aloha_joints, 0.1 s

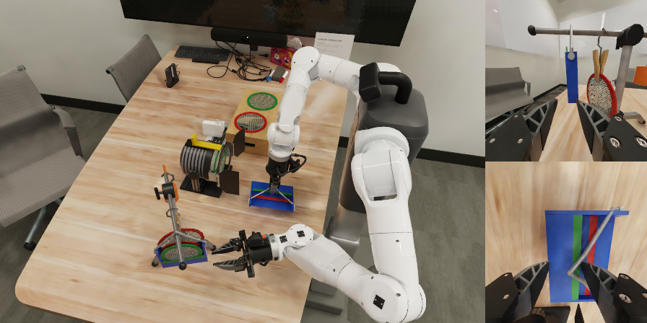R joints -6 -57 -21 -117 -26 -10 62, 297 -11 66, 7 13 -99, -16 98 12, 54. L joints -61 31 112 -119 -35 -25 66, 381 380 159, 90 43 -2, 43 -90 -2, 33. Camera 182 810 1042, 19 -67 -71, -96 -27 0
[-1.069, 0.540, 1.959, -2.084, -0.613, -0.429, 1.152, 0.40, -0.112, -0.993, -0.358, -2.035, -0.446, -0.177, 1.084, 0.66]

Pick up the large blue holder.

[-1.069, 0.540, 1.959, -2.084, -0.613, -0.429, 1.152, 0.42, -0.079, -0.898, -0.399, -2.106, -0.653, -0.376, 0.927, 0.40]
